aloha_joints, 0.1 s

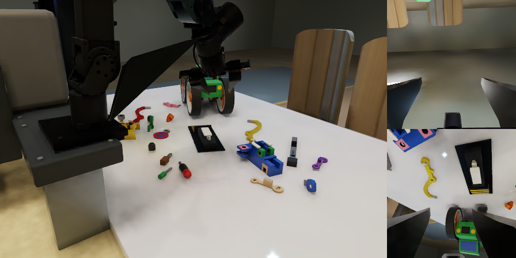R joints 1 92 37 0 -18 -42, 350 -199 197, 52 32 -79, -68 71 -16, 52. L joints 2 -2 0 -1 1 0, 249 254 358, 100 1 -3, -1 100 4, 85. Camera -146 -737 383, 56 74 -37, 79 -61 0
[0.043, -0.034, -0.001, -0.014, 0.013, 0.006, 1.00, 0.009, 1.599, 0.645, -0.005, -0.312, -0.738, 0.61]

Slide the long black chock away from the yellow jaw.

[0.043, -0.034, -0.001, -0.014, 0.013, 0.006, 1.00, 0.015, 1.772, 0.715, 0.004, -0.360, -0.829, 0.60]
